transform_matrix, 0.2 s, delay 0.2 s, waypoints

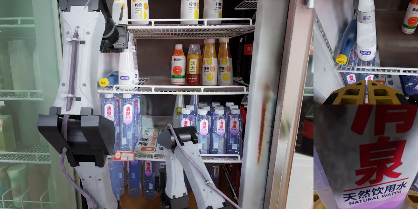R 460 0 98, 98 2 -19, 2 -100 3, 57. L 206 152 668, 94 4 -34, 4 -100 0, 0. Camera -432 -16 651, 97 7 -22, 8 -100 0
right matrix: 0.192 0.022 0.981 0.460 0.034 -0.999 0.016 0.000 0.981 0.030 -0.193 0.098; gripper: 0.057
left matrix: 0.337 0.039 0.941 0.206 0.013 -0.999 0.037 0.152 0.941 0.000 -0.337 0.668; gripper: 0.000

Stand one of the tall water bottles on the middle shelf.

right matrix: 0.169 0.000 0.986 0.429 0.196 -0.980 -0.034 0.005 0.966 0.199 -0.166 0.138; gripper: 0.030
left matrix: 0.330 0.033 0.944 0.206 0.010 -0.999 0.031 0.152 0.944 -0.001 -0.330 0.668
